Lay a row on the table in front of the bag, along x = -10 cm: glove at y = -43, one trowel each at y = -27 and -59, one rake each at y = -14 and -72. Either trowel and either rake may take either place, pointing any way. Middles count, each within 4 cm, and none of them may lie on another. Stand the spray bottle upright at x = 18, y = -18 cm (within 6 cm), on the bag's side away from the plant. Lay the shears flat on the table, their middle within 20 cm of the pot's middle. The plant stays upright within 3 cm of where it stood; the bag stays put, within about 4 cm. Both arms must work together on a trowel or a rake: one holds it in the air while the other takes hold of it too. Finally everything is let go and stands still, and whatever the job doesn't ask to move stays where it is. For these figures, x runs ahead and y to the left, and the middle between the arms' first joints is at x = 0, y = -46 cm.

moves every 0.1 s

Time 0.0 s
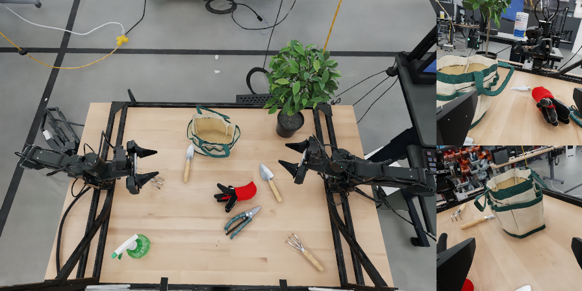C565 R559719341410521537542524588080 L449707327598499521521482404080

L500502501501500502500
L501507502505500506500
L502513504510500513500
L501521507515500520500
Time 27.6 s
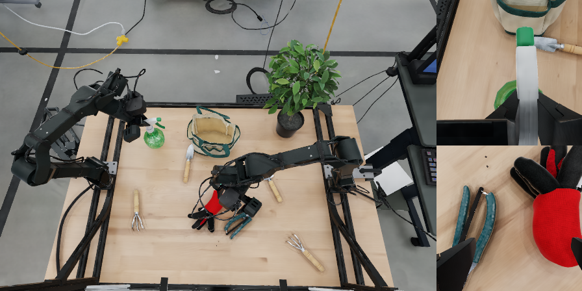C565 R512735296474591468422500563079 L436712367556582508517498402008

R531504482496511503500
R531505484495510503500
R527505488495509503500
R522505491496506502500
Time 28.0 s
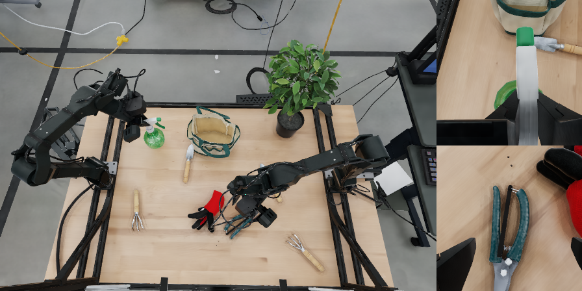C565 R524736290466587466431501573079 L436712367556582508517498402008

R514503495498504501500
R506501498
hold
hold
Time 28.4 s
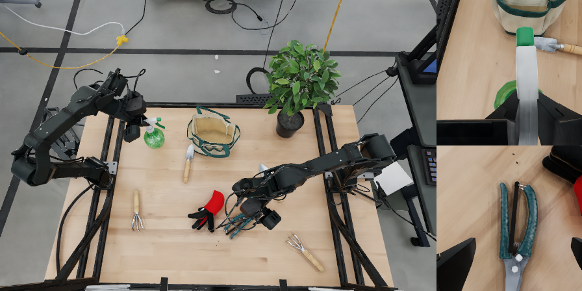C565 R526737290464587466433501574079 L436712367556582508517498402008

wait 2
R498506500 L500503500
R497511499500499500500 L500504500
R497513498 L500506500
R497513498 L500506500
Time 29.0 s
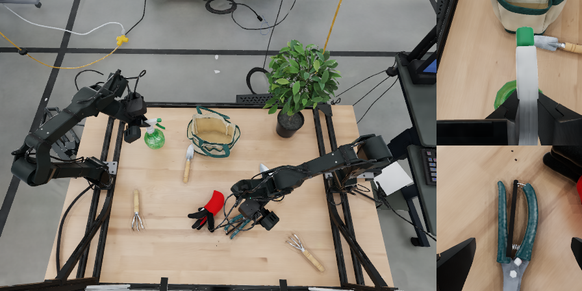C565 R525740289464587466433501574079 L436714367556582508517498402008

R497513497500499500500 L500506500
R497513498 L500506500
R497513498500499500500 L500505500
R497513497 L500505500
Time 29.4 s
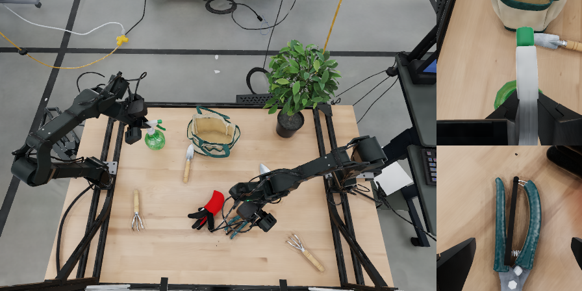C565 R524745288464587466433501574079 L436717367556582508517498402008

R496512497 L499505500
R496512496 L500504500
R495512495 L500503500
R495511495 L500503500
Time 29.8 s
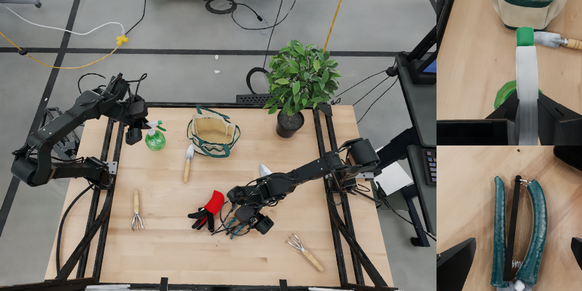C565 R522750287464587465432501573079 L436718367556582508517498402008

R496510496 L500502500
R495508497 L500502500
R496506497 L500503500
R497505497 L500503500
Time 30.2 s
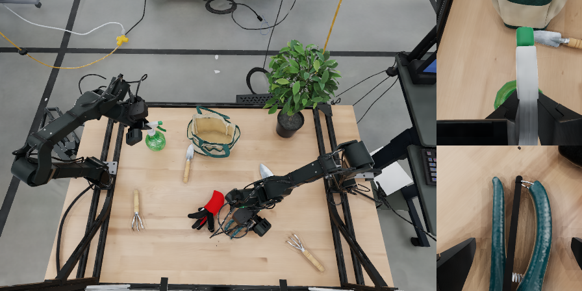C565 R521753285464587465432501573079 L436719367556582508517498402008

R499503499500499500460 L500502500500500500533
R500502500500499500460 L500501500500500500533
R500500500500500500460 L500500500500500500526
R500501500500500499460 L500500500500500500507
